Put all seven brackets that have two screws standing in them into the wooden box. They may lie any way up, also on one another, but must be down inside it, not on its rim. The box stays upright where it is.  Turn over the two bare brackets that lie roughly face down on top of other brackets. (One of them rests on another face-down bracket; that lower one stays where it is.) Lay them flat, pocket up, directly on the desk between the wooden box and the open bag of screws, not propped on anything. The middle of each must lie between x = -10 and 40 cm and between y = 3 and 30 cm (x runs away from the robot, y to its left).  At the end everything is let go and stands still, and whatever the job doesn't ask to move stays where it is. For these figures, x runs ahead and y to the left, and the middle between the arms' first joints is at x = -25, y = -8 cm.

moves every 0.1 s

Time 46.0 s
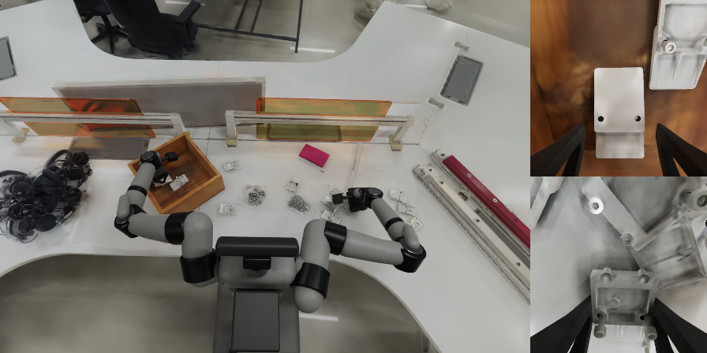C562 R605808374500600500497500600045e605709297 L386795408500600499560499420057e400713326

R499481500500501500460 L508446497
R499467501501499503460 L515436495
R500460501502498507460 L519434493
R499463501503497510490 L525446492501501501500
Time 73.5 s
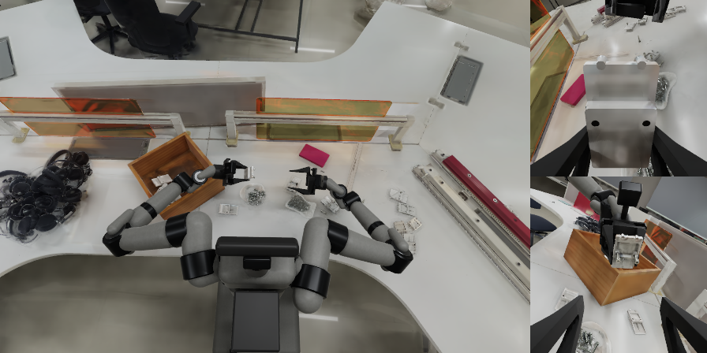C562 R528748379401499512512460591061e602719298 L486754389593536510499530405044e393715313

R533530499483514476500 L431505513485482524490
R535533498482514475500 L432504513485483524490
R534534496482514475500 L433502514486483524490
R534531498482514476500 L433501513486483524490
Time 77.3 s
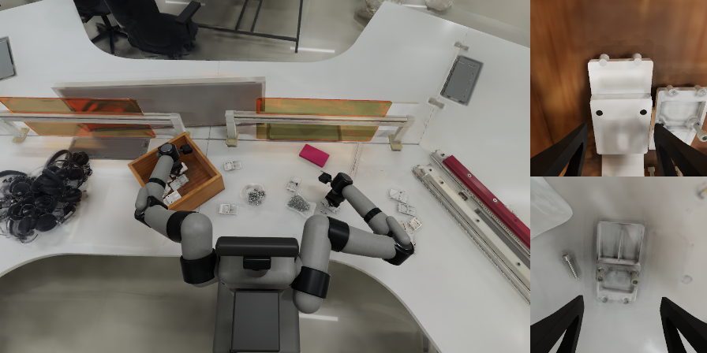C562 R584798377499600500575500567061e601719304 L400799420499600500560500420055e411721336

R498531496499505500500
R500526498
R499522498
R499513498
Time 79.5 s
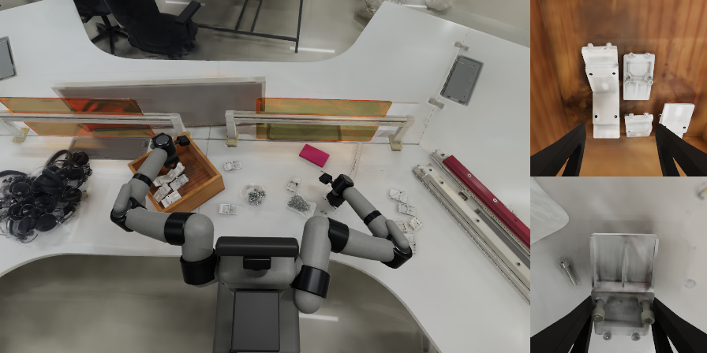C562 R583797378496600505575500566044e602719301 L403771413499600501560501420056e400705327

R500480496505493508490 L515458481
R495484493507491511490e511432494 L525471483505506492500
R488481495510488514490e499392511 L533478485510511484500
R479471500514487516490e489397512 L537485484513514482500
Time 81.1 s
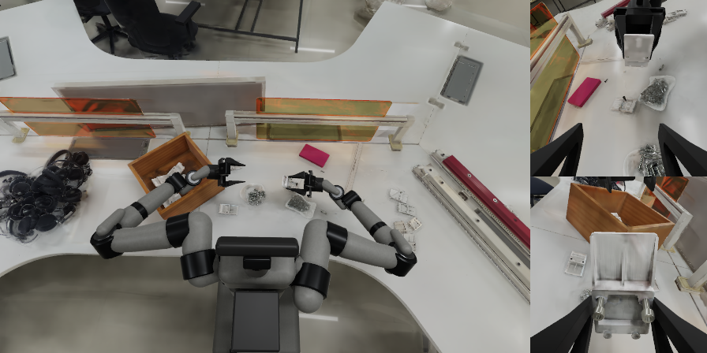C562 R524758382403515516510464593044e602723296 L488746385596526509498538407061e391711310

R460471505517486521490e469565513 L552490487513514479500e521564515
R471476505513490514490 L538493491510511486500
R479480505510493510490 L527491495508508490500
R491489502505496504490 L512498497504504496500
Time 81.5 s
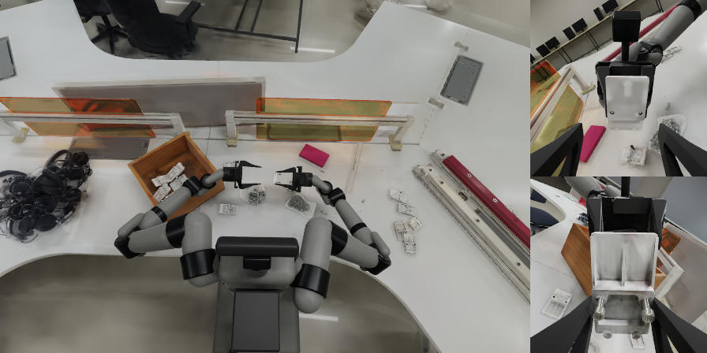C562 R514751383400496505506451587044e593740301 L501743381600507499495549413061e398729314

R497495502 L505500498
R501497501 L501502498
R501498501 L500502499
R501498501 L500502499
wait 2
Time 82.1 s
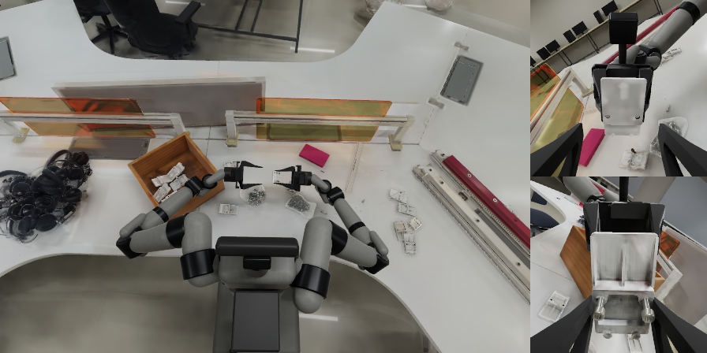C562 R513750384400495504506450587044e592741301 L502743381600507498495549413061e398730314

hold
hold
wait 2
L508500500
L517501499
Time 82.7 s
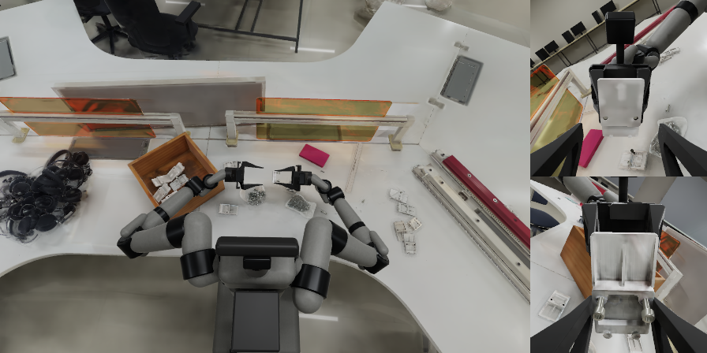C562 R513750384400496504505450587044e592741302 L504744380600508497494550413061e399731315

L525500499
L528498500
L525495501
L521495502
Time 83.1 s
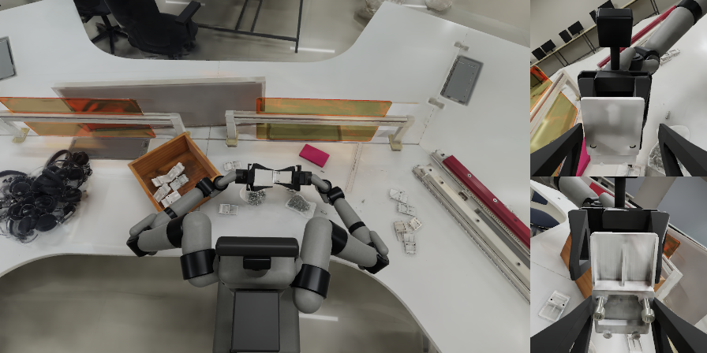C562 R513750384400495504505450587044e592741302 L513746379600508496493549413061e403736317

L511497502501499499460
L504497502500499499460
L500499501500500500460
L500499501500500500460
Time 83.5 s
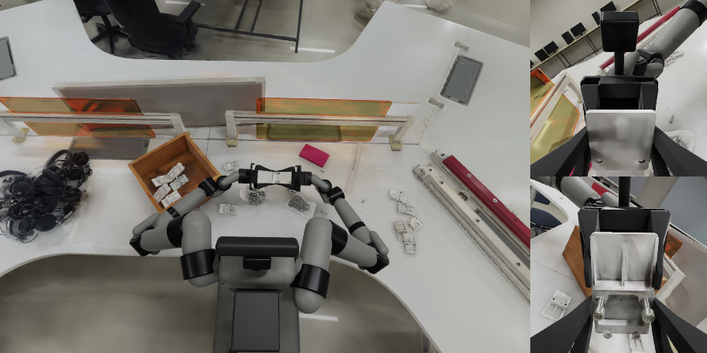C562 R513751383400496503504450587044e592741302 L515745380600507497494550413044e405738318

L500498501500500500460
L500499501500500500460
R500500500500501501519
R500500500500501501519
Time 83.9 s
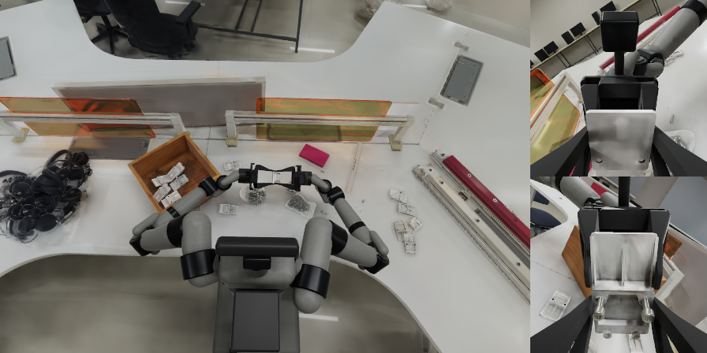C562 R513750384400496504505450587052e592741302 L515745380600507497494550413044e405738318

R500500500500500500517
R499501498
hold
hold
hold
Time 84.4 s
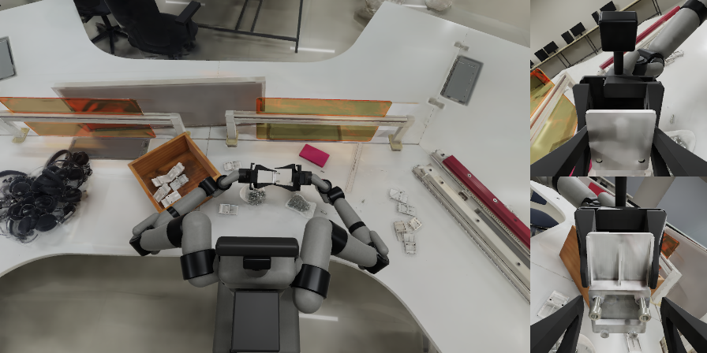C562 R513750384400495504506450587061e592741301 L515745380600507497494550413044e404737318

R510501499 L490499500
R521502500 L481498500
R525507503501500496500 L461502504495494505490
R521511504502499493500 L448507508491489511490
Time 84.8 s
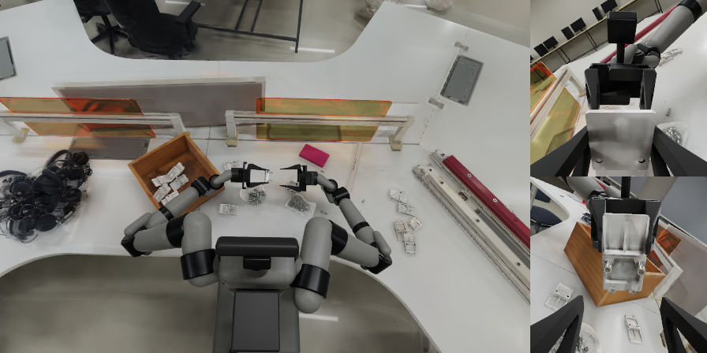C562 R520752384400498502503450587061e593739302 L505745381599511501496546411044e399729315

R515515506506495485500 L437513513486484517490
R513519509509492478500 L433514516484482520490
R511521513512490473500 L431512517484481521490
R510524514513490471500 L431510518484481521490
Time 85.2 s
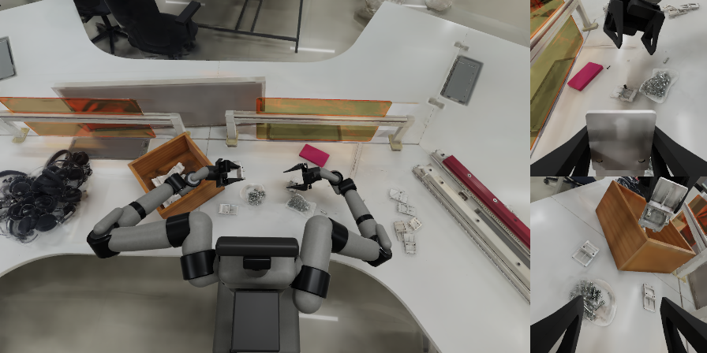C562 R525762386405531492476445580061e593736307 L479750388590539519509525404044e390703308

R510527515513490470500 L431510517484481521490
R510528516512490470500 L432509516485481520490
R510530516511489471500 L432509516484481520490
R509532515511488471500 L431510516483481520490
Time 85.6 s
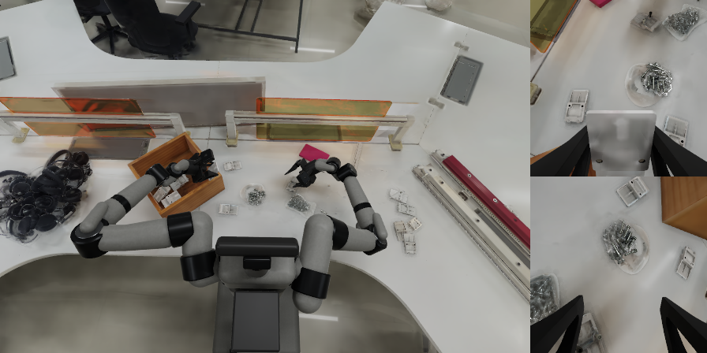C562 R531775392430570488441453566061e590733316 L452756396567569528531509405044e390687305

R508530515511489471500e491486522 L433508516484481520490
R507527514512489471500e493483521 L435507516485482519490
R509522516513489471500 L447512513486484517490
R509519516512489471500 L456518511486484516490
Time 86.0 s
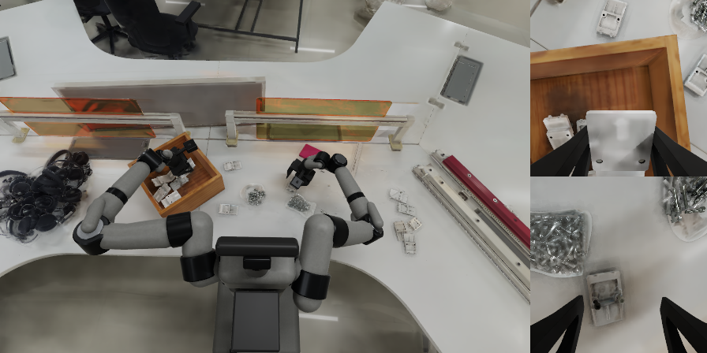C562 R537787397468594492416476549061e587729323 L425761402536590524554501416044e391690308

R503517510510490475500 L474522507490489510490
R501514508509491479500e493489512 L486523506495494505490
R502510507506494484500e496484511 L496538500498498502490
R503505510505496488500 L502554495
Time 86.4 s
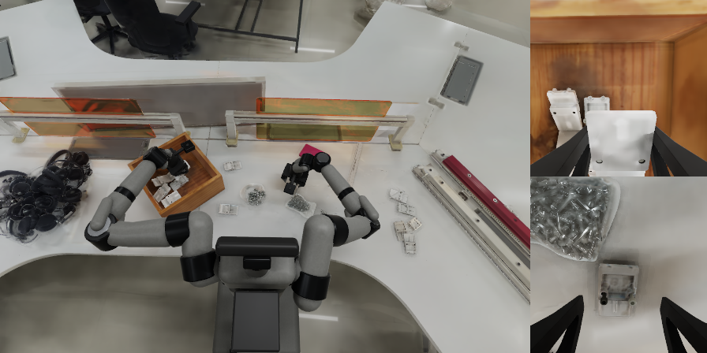C562 R538794399496600498407497537061e584727327 L420771404526594522560501420044e391700313

R505501510504499494500 L508559492
R498501503 L509553493
Re501489503 L505538498
Re501486504 L502528501
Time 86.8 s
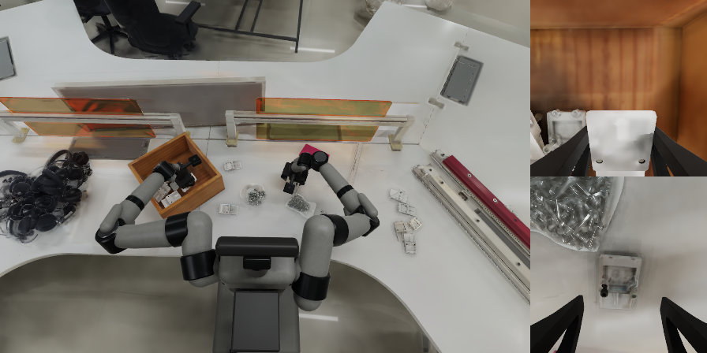C562 R537794400499600499407500536061e584725328 L423791401527594519560499420044e392711314

R502498502 L500523501
R505497504 L500521501
L500513500
L500506499
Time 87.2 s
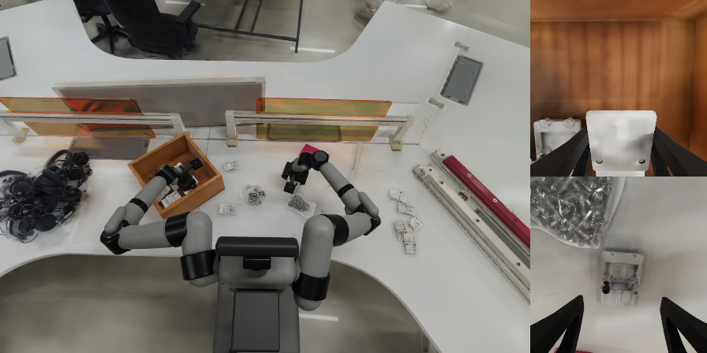C562 R538794401500600500407500537061e584724329 L423797401528594519560499420044e393715314

L499502501
L499500502
L499500502
L498500502
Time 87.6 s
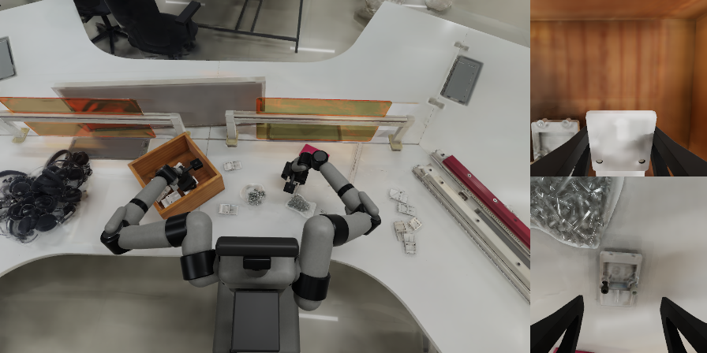C562 R538794401500600500407499537061e584723329 L423797401527594520560499420044e393716314

hold
hold
hold
hold
R501510501500502500500 L500500500500500500514
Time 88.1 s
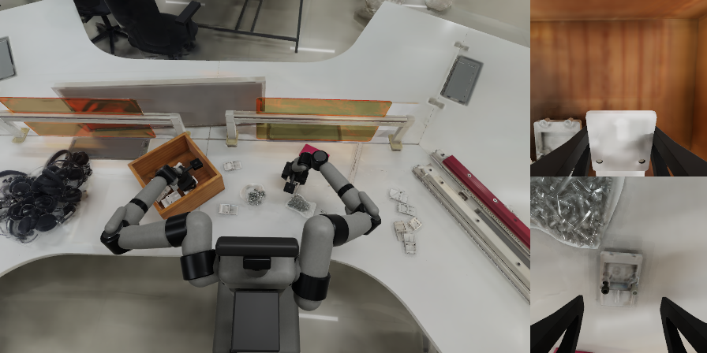C562 R539794401500600501407500537061e584724329 L423797401527594520560500420044e393716314

R502519502500503500500 L500500500500500500514
R500527500499503500500 L500500500500500500513
R495529499
R494525500
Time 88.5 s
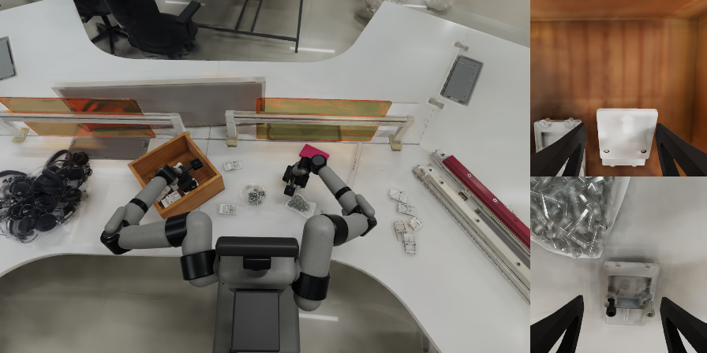C562 R541804401502600500409501541061e582728329 L423797401527594520560500420056e393716314

R495521499
R494511500
R495503501
R495498502
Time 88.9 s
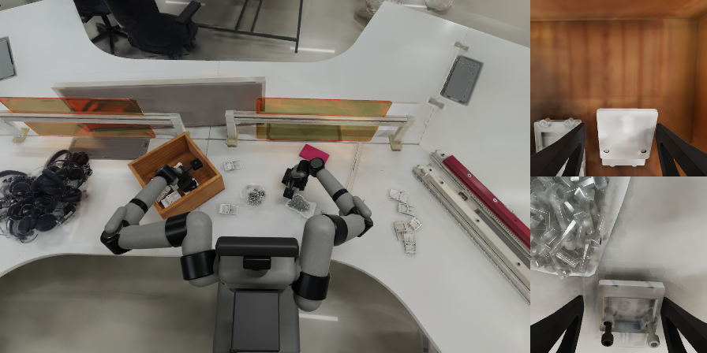C562 R540809401501600500409501541061e580730329 L423797401527594520560500420056e393716314

R496498501
R497498501
R497498501
R497499500
R497500500
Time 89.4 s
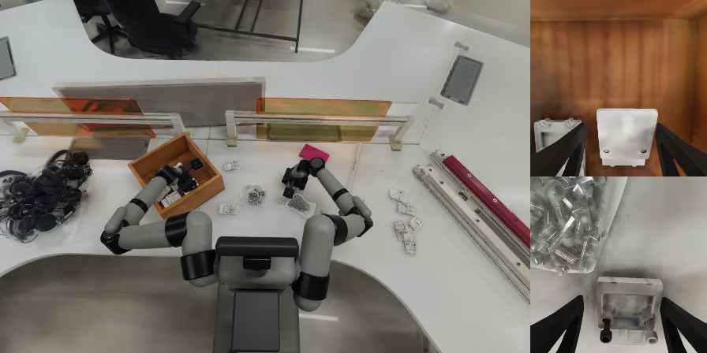C562 R540808401501600500409501541061e580730329 L423797401527594520560500420056e393716314

hold
hold
hold
hold
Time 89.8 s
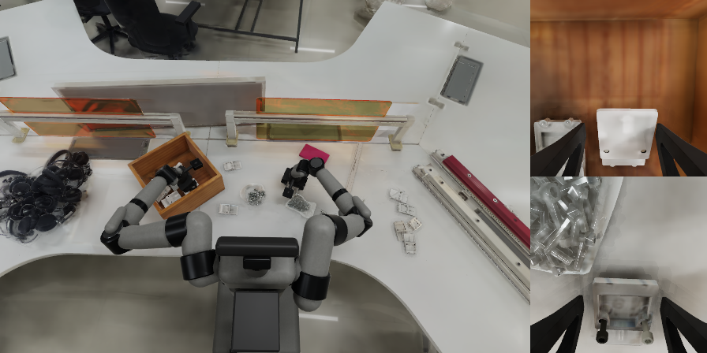C562 R539808401500600500408500540061e580730329 L423797401527594520560500420056e393715314

R500500500500501500460 L500489500
R500500500500501500460 L500478500
R501491499500501500460 L495456502
R501481499500501500460 L490440504
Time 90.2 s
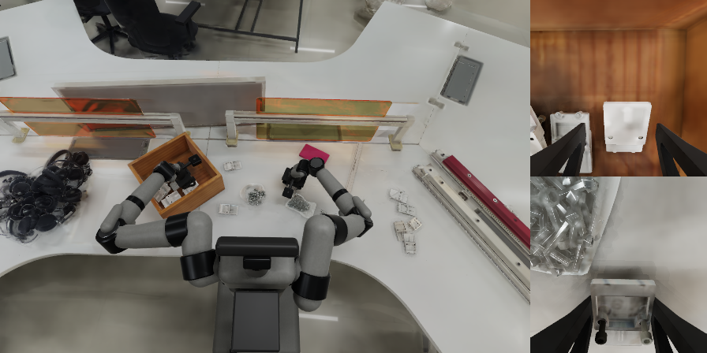C562 R538807401499600500409499540044e581730329 L422787402527594521561500420056e392709313

R502474500499501502460 L489433505
R503471502499502503460 L492436504
R503473502498503507490 L504454499501503497500
R502475502497504512490 L513469497503505495500
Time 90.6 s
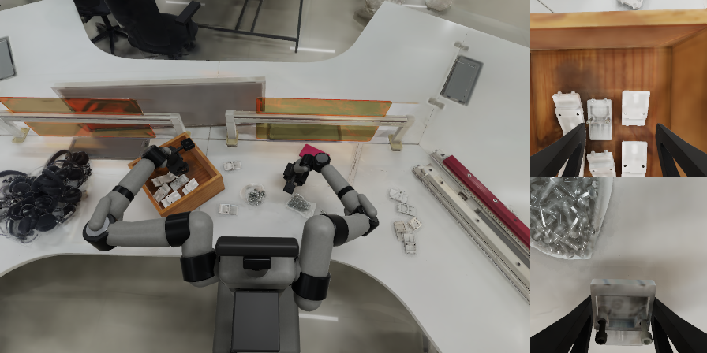C562 R538797401490599497410492543044e584726328 L421764405529593524559502419056e391696311

R501477500495506516490 L529481491508511489500
R500478498493507518490 L541483489512516484500
R493470492492508523490 L549489485514518482500
R487462488491510527490 L556494483515518481500
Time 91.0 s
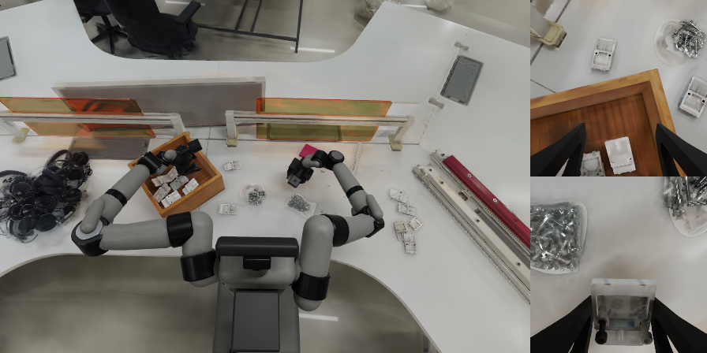C562 R535786399460591490421471554044e587723326 L440756402556577530538508408056e390688306

R486461485491510527490 L564499479515519480505
R484465482491509527490 L564498480515519480505
R483466481490509528490 L563496482516519480500
R483466482490509528490 L566496483516520479500
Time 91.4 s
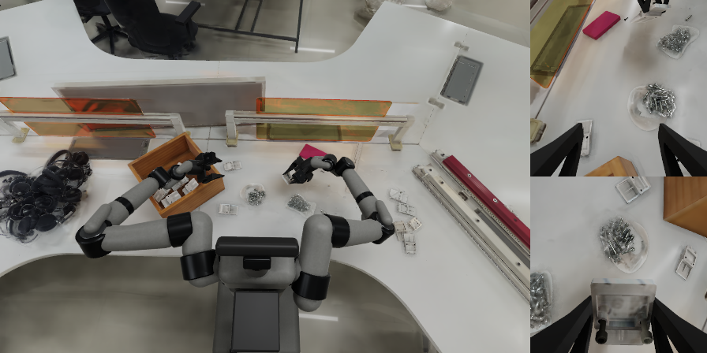C562 R527770392426566489446450568044e593721320 L466753394583550525516522404061e390697307

R483466482490509528490 L568496482515521478500
R482467481489509529490 L568495482516521478500
R482468480488509529490 L562494484515519480500
R482469480489509529490 L559494485514518481500
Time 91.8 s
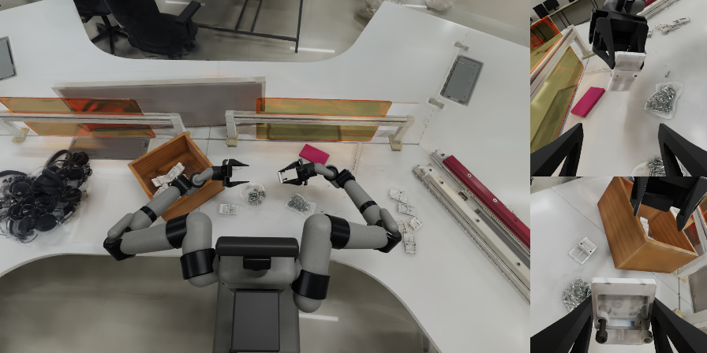C562 R519755386404528494479443580044e596721313 L491751387598519507498542409061e394723311

R484470481490508526490 L544495489510513486500
R486472483490508524490 L531496491506509490500
R490480488493506518490 L514499495503505496500
R493487491495503512490 L505501498
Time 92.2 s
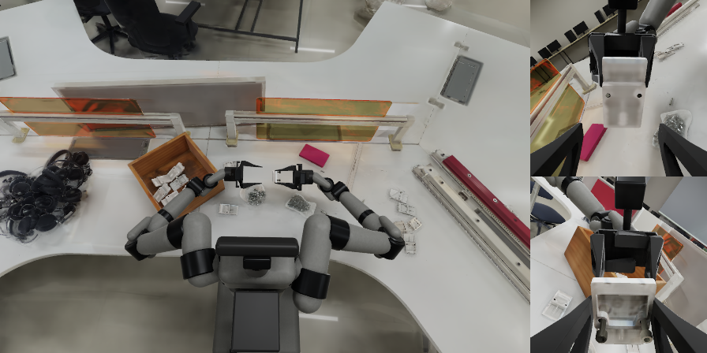C562 R513745381400498502503448585044e598722308 L502749385600506499496550413061e402737314

R497494495497501506490 L501502497
R498497497 L500503497
L501502497
L501502497
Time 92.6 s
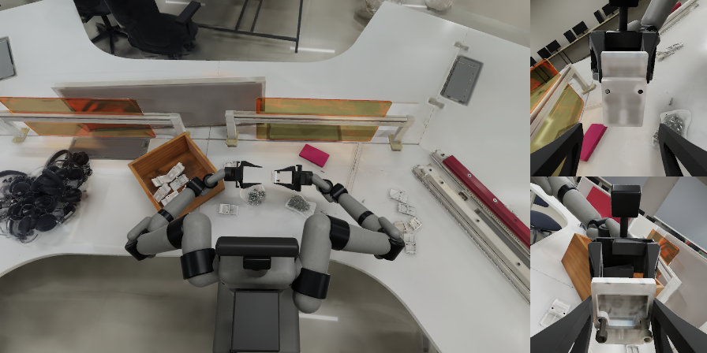C562 R513744380400495503505449586044e598722308 L502749384600507498495550413061e402737314

L500502498
hold
hold
hold
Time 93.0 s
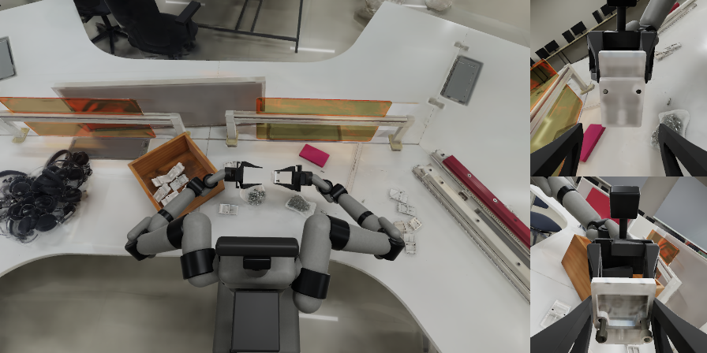C562 R513744380400494503505450586044e598722308 L502749384600507497494550413061e402737314

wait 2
L508501500
L516503500
L524503502
L527501503
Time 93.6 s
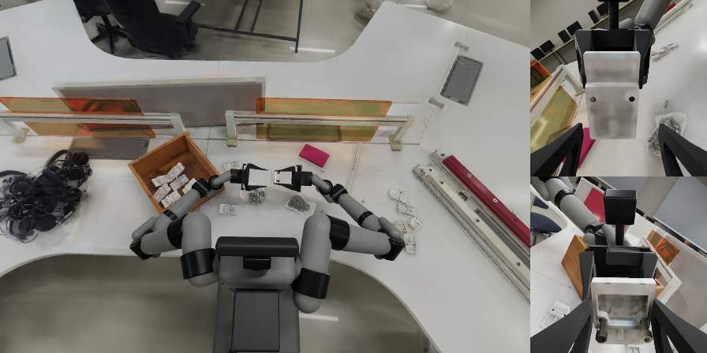C562 R513744380400494503505450586044e598722308 L508752383600508496492549413061e405740316

L524499504
L519498504
L510498504500499499460
L503497503500499499460
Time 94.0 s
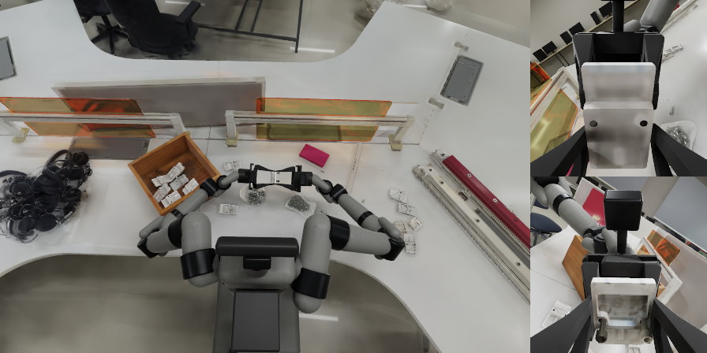C562 R513745380400494503505450587044e598722308 L515751383600507496494549413046e409743317

L500499502500499500460
L500499501500499500460
L500499501500499500460
L500500501500500500460
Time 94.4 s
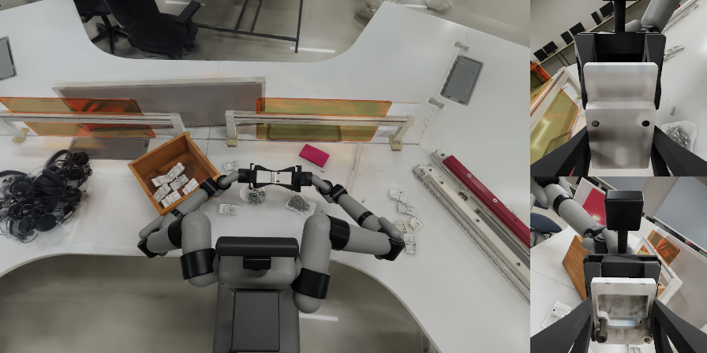C562 R513745380400494503505450587044e598722308 L515751383600507497494549413044e409743317

R501500501500501500519
R501500501500501500519
R500500501500500500517
hold
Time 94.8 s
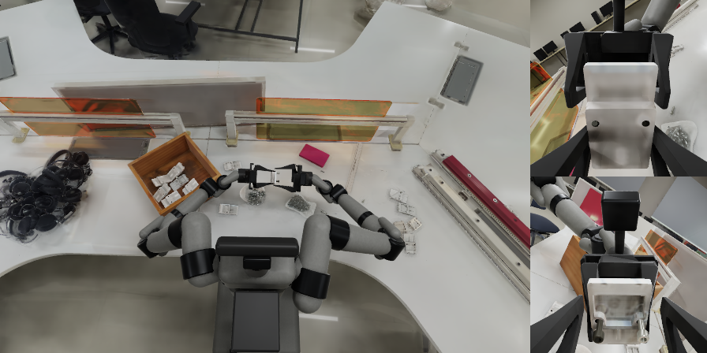C562 R513744380400494504506450587061e598722308 L515751383600507497494549413044e409743317

hold
hold
hold
R508501500 L490499501
R516501500 L479498501
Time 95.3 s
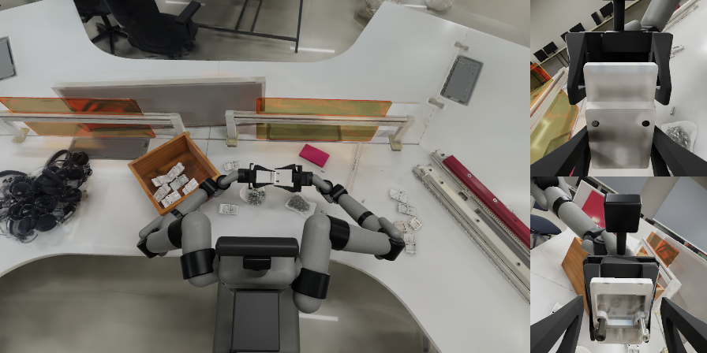C562 R514744380400493502506450586061e598722307 L513751384600506497494550414044e407741317

R529502501 L457501508495493505490
R537505501 L443506513489488510490
R532506501 L433509517485483514490
R522505500 L429509520484480516490
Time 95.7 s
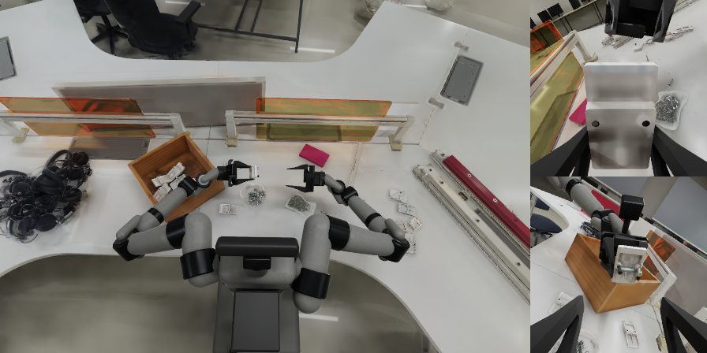C562 R525744380400493502506450586061e599719306 L490753390597521512504535406044e396726312

R511503499 L428508521483480517490
R505502500 L428507522483480517490
R502501500 L428505523484480517490
R502501500 L427505523484480517490
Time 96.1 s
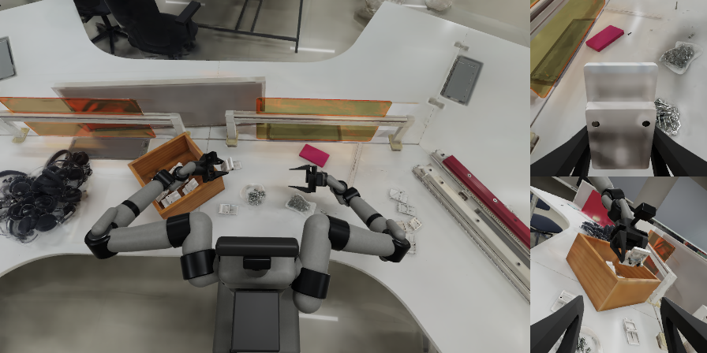C562 R527745379400493502506450587061e600719305 L463757399583548529525515404044e390702308

R502501500 L426504524484480517490
L427503523484480516490
L432505521484481515490
L436509521484481515490
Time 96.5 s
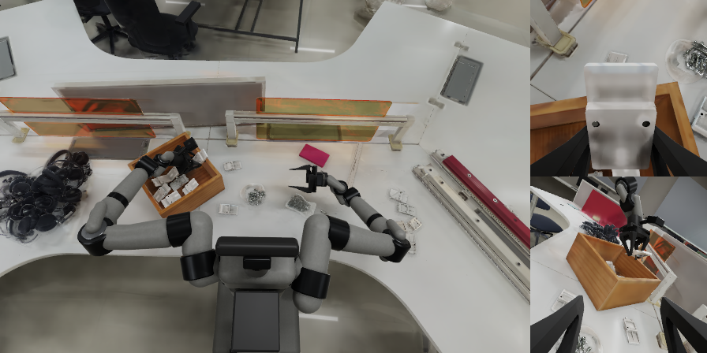C562 R527745379400493503506450587061e600718305 L432761410557574536551503414044e390696309

L455518517488486511490
L472524514493491506490
L486543511496496502490
L491559509
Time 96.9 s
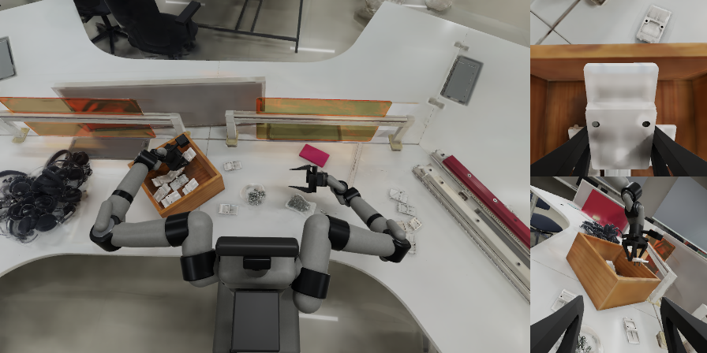C562 R527745379400494503506450587061e600718305 L419773417544582536561503421044e392707314

L500564505
L506562501e512546507
L506545502e511536505
L505532502
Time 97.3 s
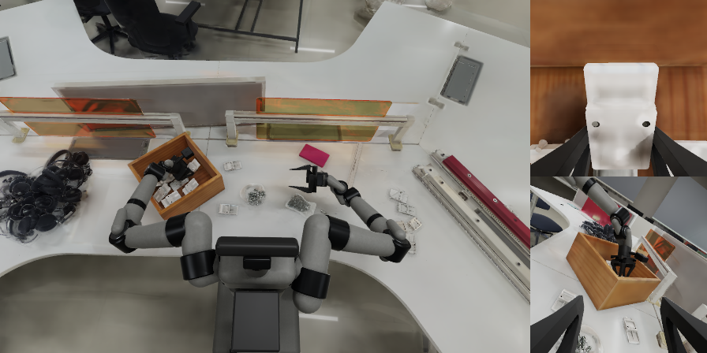C562 R527745379400494503506450587061e600718305 L420795417545583534561500421044e396722317

L502523501
L501521500
L502513500
L502506498
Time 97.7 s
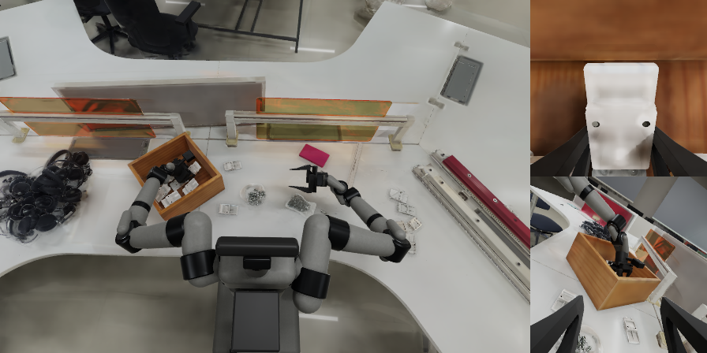C562 R527745379400494503506450587061e600718305 L420802418545582535561500421044e398727318

L501501499
hold
hold
L500500500500501500514
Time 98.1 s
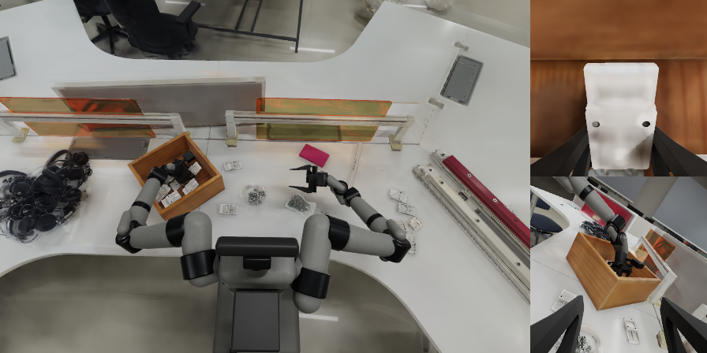C562 R527745379400494503506450587061e600718305 L420802418545582534561500420044e398727318

L500500500500500500514
L500499500500500500513
hold
hold
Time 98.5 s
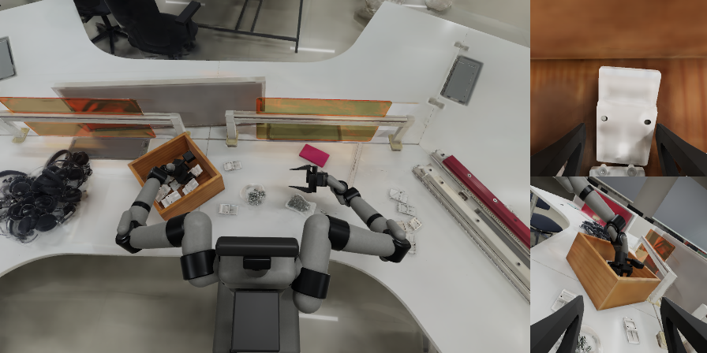C562 R527745379400494503506450587061e600718305 L420802418545582534560500420056e398726318

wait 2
L500491500
L500482500
L499465499
L497453498
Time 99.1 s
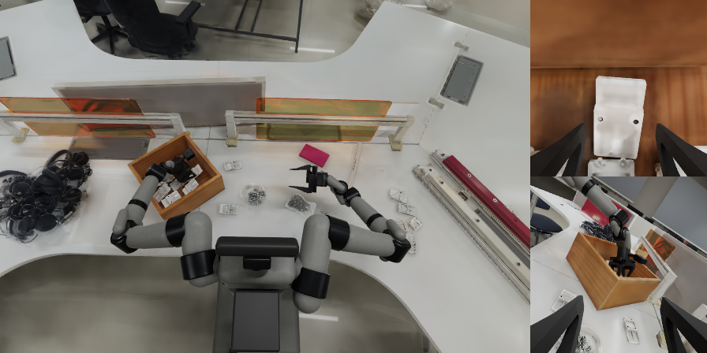C562 R527745379400494503506450587061e600718305 L421793417546582533560499420056e396721316

L495440498
L494435496
L495440495
L495447495
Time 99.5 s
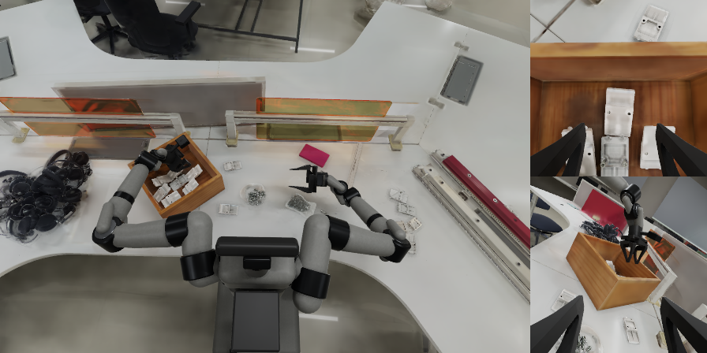C562 R527745379400494503506450587061e600718305 L420769416546582535561500420056e391706313

L498464495
L499475496
L499489497
L500498498
